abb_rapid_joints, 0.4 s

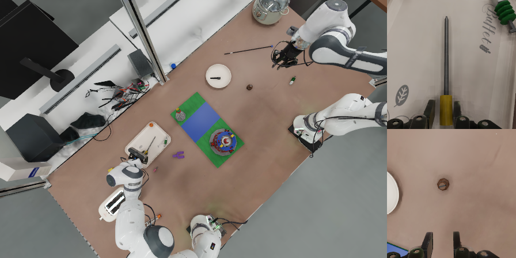R joints 9 -22 -5 -130 7 110 69, 439 -460 348, -1 15 -99, -91 -41 -5, 25. L joints 18 35 -18 -112 -32 150 104, 639 485 23, 15 -43 -89, -94 -33 0, 22. Camera 409 205 1181, 10 -9 -99, -68 -74 0
T_ROB_R: MoveAbsJ [8.8,-21.9,-5.2,-130.2,7.0,109.7,69.4], vmax, fine, tool0;
T_ROB_R: g_MoveTo 24.8;
T_ROB_L: MoveAbsJ [18.0,34.9,-17.9,-112.0,-32.1,150.0,103.6], vmax, fine, tool0;
T_ROB_L: g_MoveTo 21.9;

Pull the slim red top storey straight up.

T_ROB_R: g_MoveTo 24.6;
T_ROB_L: MoveAbsJ [18.0,34.7,-17.9,-112.2,-32.1,150.0,103.7], vmax, fine, tool0;
T_ROB_L: g_MoveTo 0.0;
